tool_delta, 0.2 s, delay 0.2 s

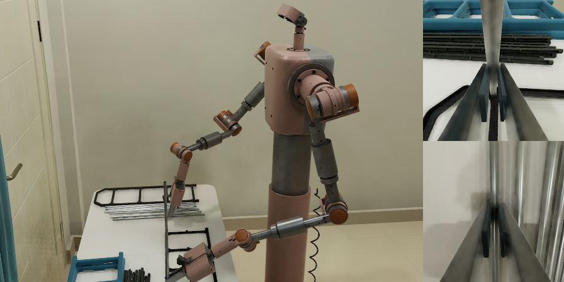R -182 1043 1901, -26 96 -2, -11 -1 99, 8. L -143 1002 1364, -85 50 -13, -16 0 99, 8. Camera 1061, 0 34 94, 100 0 0

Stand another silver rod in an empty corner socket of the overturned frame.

R500500500500500500492 L493501505500500501492
